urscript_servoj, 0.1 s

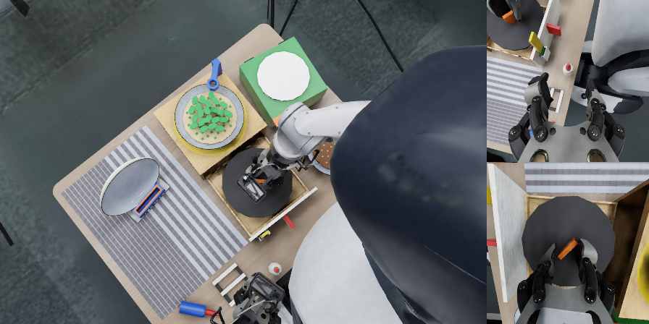R joints -61 -59 30 -95 -65 -38 47, 279 -1 66, -2 53 -85, 100 4 0, 37. L joints 148 -48 -88 -127 104 -35 2, 66 155 132, 18 -69 -70, -97 -26 0, 65. Camera 176 135 1134, 15 -13 -98, -65 -76 0
servoj([-1.0723, -1.0311, 0.5252, -1.6590, -1.1338, -0.6608, 0.8281]) # right
rq_move(176) # right
servoj([2.5806, -0.8311, -1.5410, -2.2079, 1.8138, -0.6106, 0.0378]) # left
rq_move(119) # left

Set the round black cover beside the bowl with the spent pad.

servoj([-1.0728, -1.0289, 0.5252, -1.6616, -1.1363, -0.6608, 0.8258]) # right
rq_move(145) # right
rq_move(116) # left
